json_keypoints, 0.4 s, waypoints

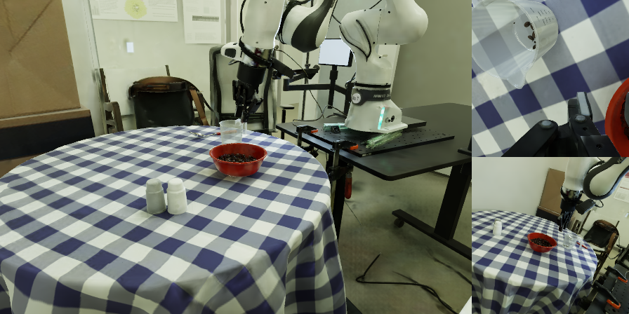R 486 -22 136, 6 -30 -95, -11 95 -30, 32. Camera 851 763 347, -38 -85 -37, -91 41 0
{"arm": {"points": [478.1, 13.9, 250.7, 488.5, -46.5, 144.3, 482.6, 2.7, 128.5]}}

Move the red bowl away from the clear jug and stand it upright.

{"arm": {"points": [504.9, 200.5, 214.5, 519.0, 118.8, 124.0, 511.4, 162.7, 98.0]}}
